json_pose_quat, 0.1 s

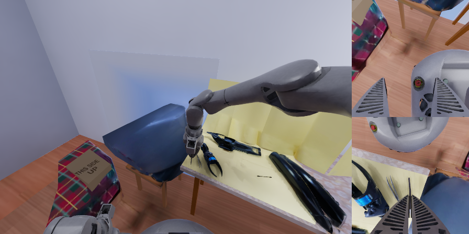R 472 -78 38, 21 -5 -98, 24 97 0, 4. L 169 283 -166, 32 0 -95, 0 -100 0, 119. Base. Camera -118 24 627, 87 -1 -50, 0 -100 1
{"right": {"position": [0.472, -0.078, 0.038], "rotation": [0.106, 0.120, 0.987, -0.012], "gripper": 0.004}, "left": {"position": [0.169, 0.283, -0.166], "rotation": [0.002, 0.987, 0.002, 0.163], "gripper": 0.119}, "base": [0.000, 0.000, 0.000]}

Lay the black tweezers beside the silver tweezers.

{"right": {"position": [0.471, -0.077, 0.034], "gripper": 0.000}}
